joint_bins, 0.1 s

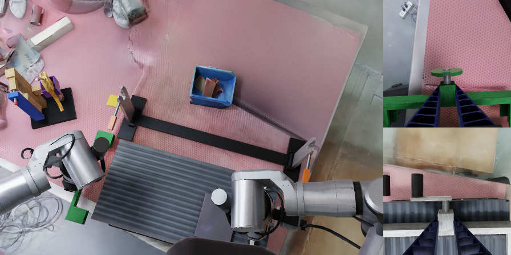R joints -78 -45 89 -119 -71 90 103, 233 -168 66, -6 -36 -93, -99 14 1, 25. L joints -35 71 -48 -113 51 88 -44, 306 373 54, 5 34 -94, 99 -13 1, 25. Camera 137 17 1105, 31 4 -95, 13 -99 0

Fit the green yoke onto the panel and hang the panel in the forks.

126 128 130 128 127 126 128 0 128 128 128 128 128 128 128 0
